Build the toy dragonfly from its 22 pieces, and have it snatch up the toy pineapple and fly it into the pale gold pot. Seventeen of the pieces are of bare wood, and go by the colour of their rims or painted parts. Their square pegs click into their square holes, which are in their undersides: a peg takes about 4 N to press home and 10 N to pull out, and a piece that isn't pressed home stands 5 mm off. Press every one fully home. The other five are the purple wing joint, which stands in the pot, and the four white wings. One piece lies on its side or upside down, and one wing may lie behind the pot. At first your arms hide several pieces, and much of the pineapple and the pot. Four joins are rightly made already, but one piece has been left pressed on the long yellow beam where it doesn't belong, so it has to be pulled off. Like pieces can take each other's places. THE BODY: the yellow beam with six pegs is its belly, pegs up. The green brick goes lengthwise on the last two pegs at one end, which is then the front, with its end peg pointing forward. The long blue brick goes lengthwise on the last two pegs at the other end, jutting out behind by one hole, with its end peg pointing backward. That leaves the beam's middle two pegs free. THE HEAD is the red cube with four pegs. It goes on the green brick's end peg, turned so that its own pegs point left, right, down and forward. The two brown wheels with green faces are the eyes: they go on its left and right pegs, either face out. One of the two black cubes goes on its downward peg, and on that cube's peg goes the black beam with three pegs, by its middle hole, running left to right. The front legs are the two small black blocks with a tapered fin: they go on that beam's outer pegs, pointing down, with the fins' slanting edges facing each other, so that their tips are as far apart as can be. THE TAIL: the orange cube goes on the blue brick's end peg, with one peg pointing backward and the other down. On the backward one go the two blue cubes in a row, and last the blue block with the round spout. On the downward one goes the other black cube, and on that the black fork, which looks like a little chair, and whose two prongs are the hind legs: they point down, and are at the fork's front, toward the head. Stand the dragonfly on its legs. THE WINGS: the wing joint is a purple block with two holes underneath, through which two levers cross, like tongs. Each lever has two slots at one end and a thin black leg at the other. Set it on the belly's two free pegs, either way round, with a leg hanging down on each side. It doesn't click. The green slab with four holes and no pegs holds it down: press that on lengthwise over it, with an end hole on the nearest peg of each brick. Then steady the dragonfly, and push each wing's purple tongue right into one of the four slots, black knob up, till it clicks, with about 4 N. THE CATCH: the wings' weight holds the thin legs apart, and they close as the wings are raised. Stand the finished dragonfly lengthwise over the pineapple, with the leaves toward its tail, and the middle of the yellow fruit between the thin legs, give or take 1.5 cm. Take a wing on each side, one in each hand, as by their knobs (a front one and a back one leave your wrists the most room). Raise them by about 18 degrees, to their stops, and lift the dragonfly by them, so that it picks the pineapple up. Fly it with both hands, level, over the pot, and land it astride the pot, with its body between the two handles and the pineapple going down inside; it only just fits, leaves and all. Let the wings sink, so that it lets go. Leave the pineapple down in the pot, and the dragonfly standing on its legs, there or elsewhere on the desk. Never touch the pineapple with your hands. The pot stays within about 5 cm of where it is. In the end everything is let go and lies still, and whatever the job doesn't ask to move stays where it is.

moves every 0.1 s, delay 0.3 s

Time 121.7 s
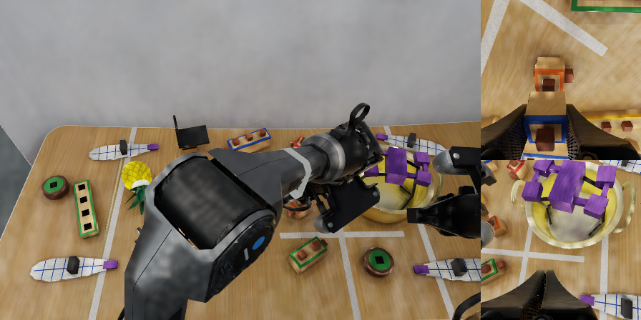C553 R575631321477585546597521511002 L531651343482594528417501444031

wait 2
L501501499
L502502499
L503502499
L502502499
L502501499
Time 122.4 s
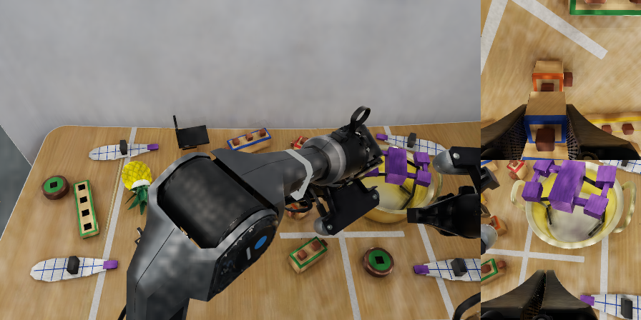C553 R575631321477585546597521511002 L531652343482595527417500444031

hold
hold
hold
hold
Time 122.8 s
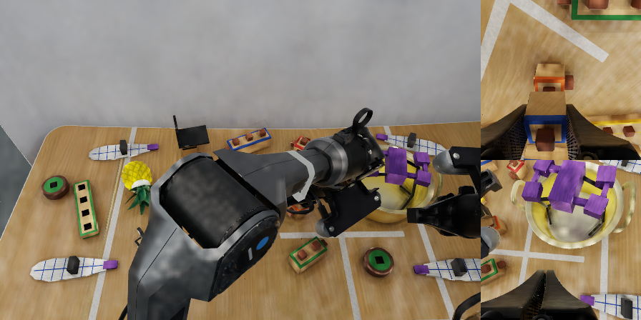C553 R575631321477585546597521511002 L532652342482595527417500445031

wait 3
L500501500
L500502500
L500503500
L500504500
L500505499
L499506499
L499506499
L499506499
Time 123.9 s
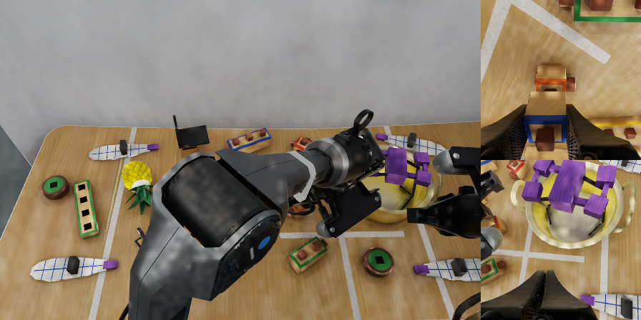C553 R575631321477585546597521511002 L532653342482594528417501444031

L499504499
L499502499
hold
hold
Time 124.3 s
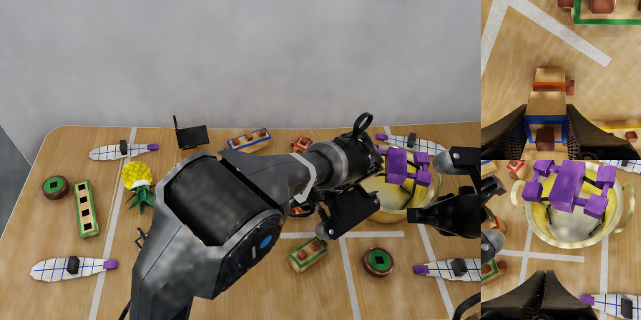C553 R575631321477585546597521511002 L532655342482594528417501444031

L499504499499501501490
L499507498498501501490
L498511497497501502490
L497515495496501502490
L497515495496500502490
L497514494496500502490
L496513495497500502490
L496511495497500502490
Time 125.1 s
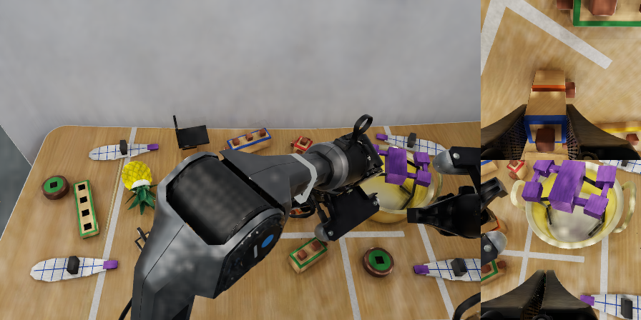C553 R575631321477585546597521511002 L532656342482594527417500445031

L498503499499501501490
L500496502501501499490
L500497502501501499520
L500498501501501500520
L500498501500501500513
